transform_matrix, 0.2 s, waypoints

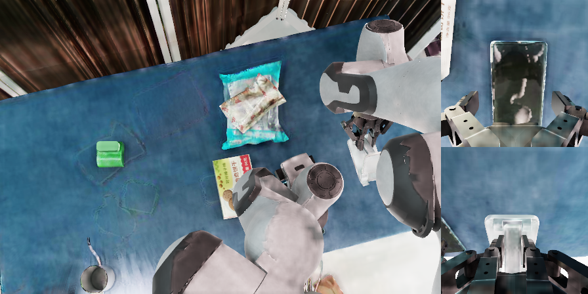R 459 -390 122, -50 -1 -86, 3 -100 0, 19. L 354 -205 48, 0 0 -100, 19 -98 0, 85. Camera 252 17 1245, 23 -5 -97, -21 -98 0
right matrix: 0.863 0.031 -0.505 0.459 0.029 -0.999 -0.012 -0.390 -0.505 -0.005 -0.863 0.122; gripper: 0.019
left matrix: 0.981 0.194 -0.003 0.354 0.194 -0.981 -0.004 -0.205 -0.004 0.003 -1.000 0.048; gripper: 0.085

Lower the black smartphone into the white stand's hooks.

right matrix: 0.863 0.031 -0.505 0.459 0.030 -0.999 -0.011 -0.390 -0.505 -0.005 -0.863 0.122; gripper: 0.000
left matrix: 0.982 0.187 -0.002 0.356 0.187 -0.982 0.002 -0.209 -0.002 -0.003 -1.000 0.033
